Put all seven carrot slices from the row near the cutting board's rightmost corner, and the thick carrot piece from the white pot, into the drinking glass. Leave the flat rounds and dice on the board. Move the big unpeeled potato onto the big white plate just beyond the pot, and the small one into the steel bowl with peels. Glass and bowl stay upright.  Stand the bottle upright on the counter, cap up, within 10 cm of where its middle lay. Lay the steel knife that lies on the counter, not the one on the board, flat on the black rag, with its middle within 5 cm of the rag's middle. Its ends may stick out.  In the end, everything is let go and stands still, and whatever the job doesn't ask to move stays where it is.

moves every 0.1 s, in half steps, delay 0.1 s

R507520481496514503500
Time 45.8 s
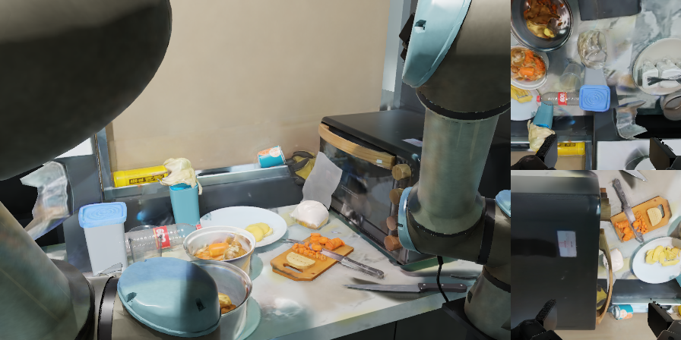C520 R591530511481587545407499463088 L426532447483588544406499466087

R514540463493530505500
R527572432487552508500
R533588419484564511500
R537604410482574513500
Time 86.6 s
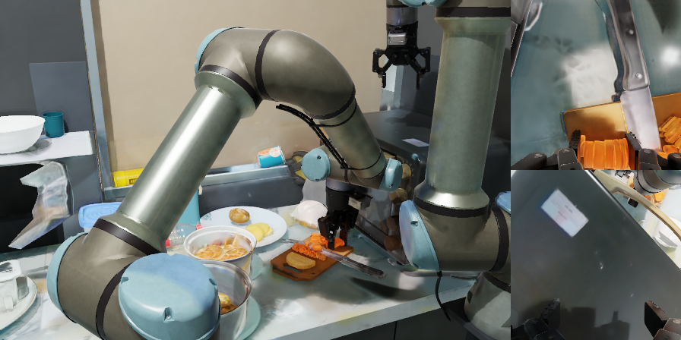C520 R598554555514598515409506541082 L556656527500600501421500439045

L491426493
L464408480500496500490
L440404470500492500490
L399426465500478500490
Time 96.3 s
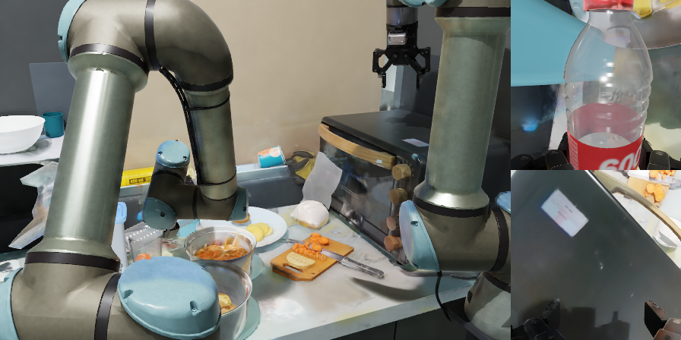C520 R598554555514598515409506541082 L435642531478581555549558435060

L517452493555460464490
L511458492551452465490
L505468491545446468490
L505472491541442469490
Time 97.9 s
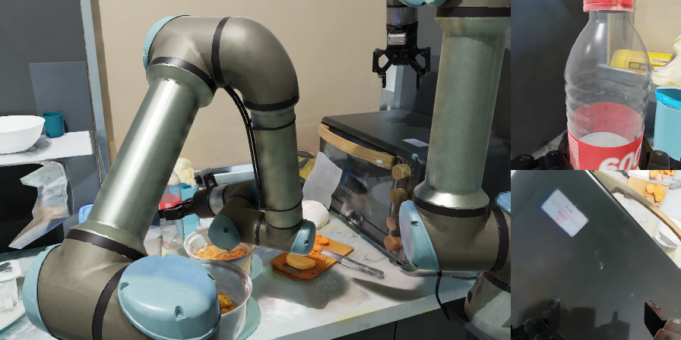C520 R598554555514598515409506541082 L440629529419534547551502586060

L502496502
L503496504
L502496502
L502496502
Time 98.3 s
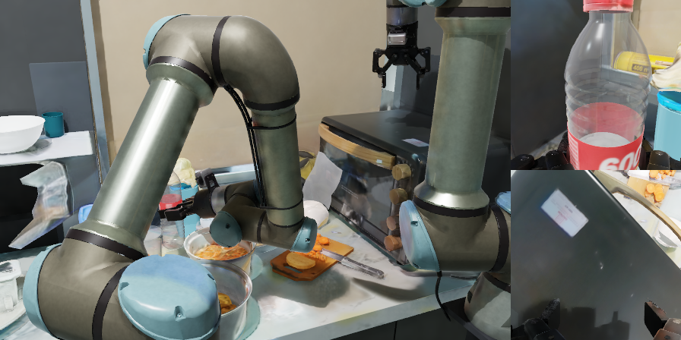C520 R598554555514598515409506541082 L440629529418533546549500587060

hold
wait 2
L500504500
L500510500
L500520500
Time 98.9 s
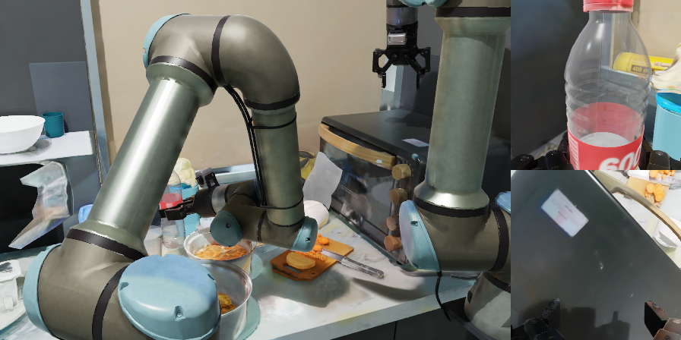C520 R598554555514598515409506541082 L440629529418533547549500587060

L500526500
L500524500
L500518500
L500510500
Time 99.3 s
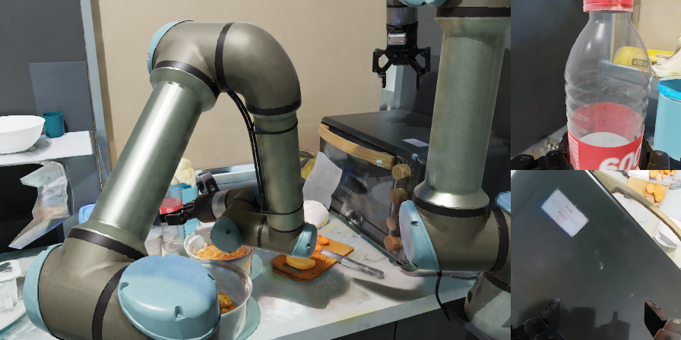C520 R598554555514598515409506541082 L440632529418533547549500587060

L500506500
hold
hold
hold
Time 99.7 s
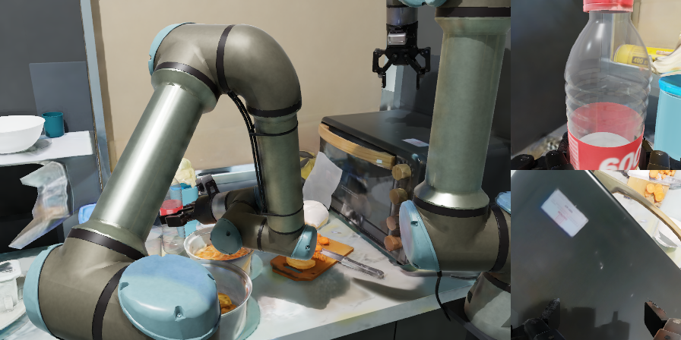C520 R598554555514598515409506541082 L440633529418533547549500587060

L500502500500500500522
L500500500500500500522
L500500500500500500522
L500500500500500500516
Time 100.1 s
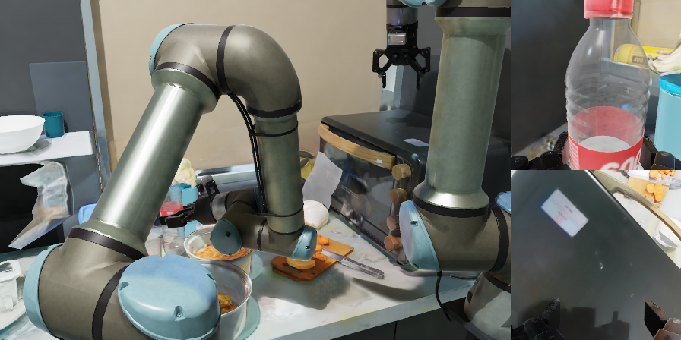C520 R598554555514598515409506541082 L440634529418533547549500587073

hold
hold
L510492496
L521486490
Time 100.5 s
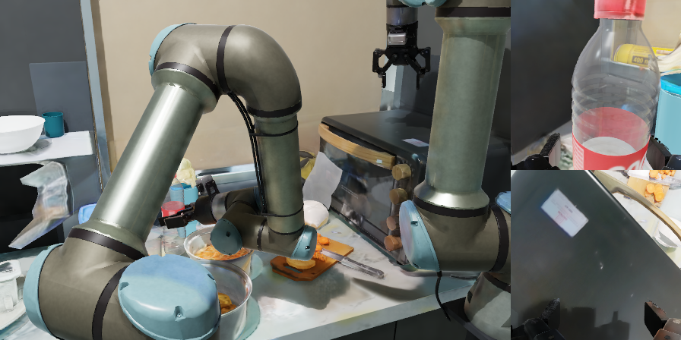C520 R598554555514598515409506541082 L440634529418533546549500587082

L535474480
L542468474
L544460472
L542458474
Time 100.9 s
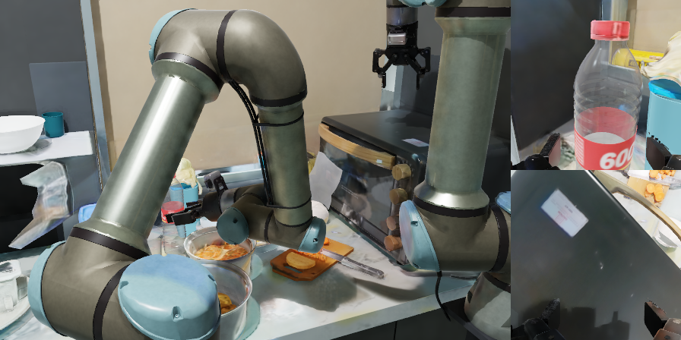C520 R598554555514598515409506541082 L447629526418533546549500587082

L540446475
L539434477
L537418477
L535412478
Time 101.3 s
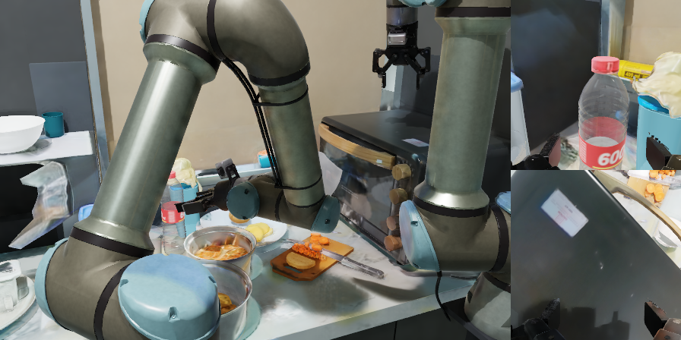C520 R598554555514598515409506541082 L454619521418533547549500587082

L529422481
L524438486
L513468494
L506486497
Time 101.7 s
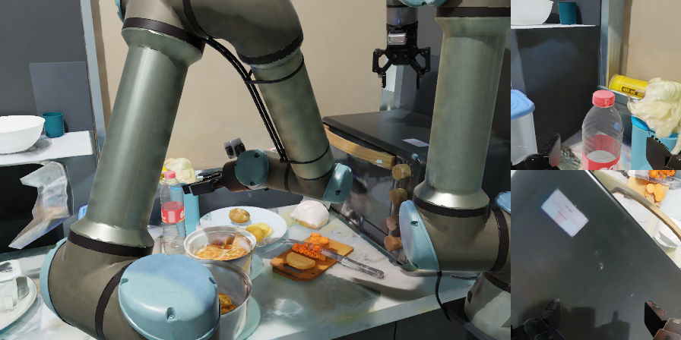C520 R598554555514598515409506541082 L459605518418533547549500587082

hold
hold
hold
hold
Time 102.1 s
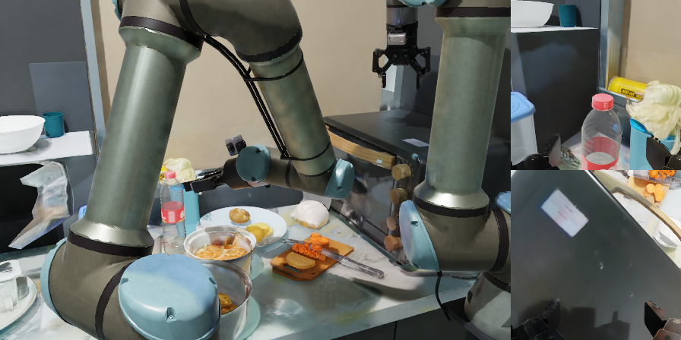C520 R598554555514598515409506541082 L460605518418533547549500587082

hold
hold
hold
hold
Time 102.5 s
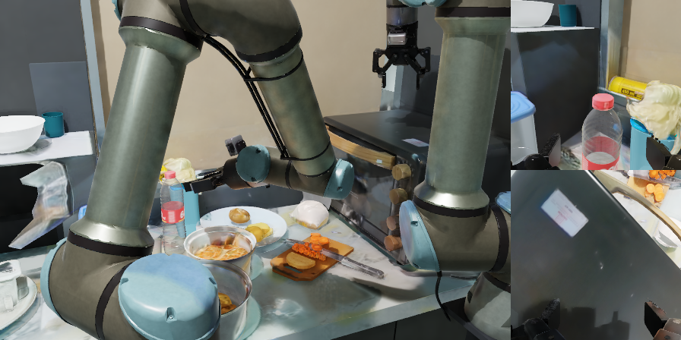C520 R598554555514598515409506541082 L460605518418533547549500587082

hold
hold
hold
hold
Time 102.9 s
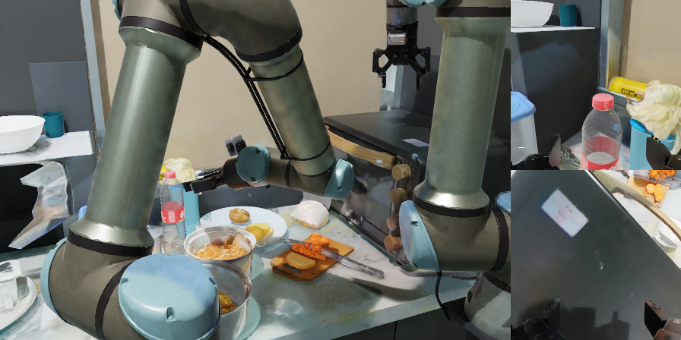C520 R598554555514598515409506541082 L460605518418533547549500587082

done
